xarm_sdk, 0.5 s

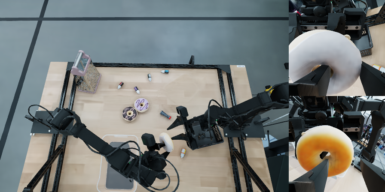R -99 -93 217, -37 93 0, 81 32 50, 40. L -156 -76 195, 51 -79 -34, -81 -31 -51, 32. Camera -295 20 1034, 41 0 -91, 1 -100 0
right.set_servo_cartesian([-99.4, -92.9, 216.9, 90.1, -60.1, -158.7])
right.set_gripper_position(426)
left.set_servo_cartesian([-155.7, -75.6, 194.8, -123.6, -52.5, -119.2])
left.set_gripper_position(341)

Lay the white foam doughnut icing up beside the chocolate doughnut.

right.set_servo_cartesian([-94.9, -104.9, 242.3, 90.4, -60.1, -158.2])
right.set_gripper_position(428)
left.set_gripper_position(170)
